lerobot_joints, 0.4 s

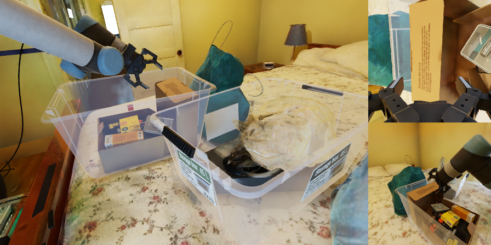R joints -144 -71 106 -164 -112 114, 531 432 288, 69 4 -72, -72 -5 -69, 85. Camera 417 -359 498, 23 85 -47, 95 -31 -9
{"j1.pos": -144.4, "j2.pos": -70.5, "j3.pos": 105.6, "j4.pos": -164.0, "j5.pos": -112.0, "j6.pos": 113.8, "grip.pos": 100}

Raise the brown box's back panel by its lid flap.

{"j1.pos": -145.8, "j2.pos": -66.5, "j3.pos": 103.9, "j4.pos": -166.9, "j5.pos": -111.0, "j6.pos": 112.6, "grip.pos": 100}
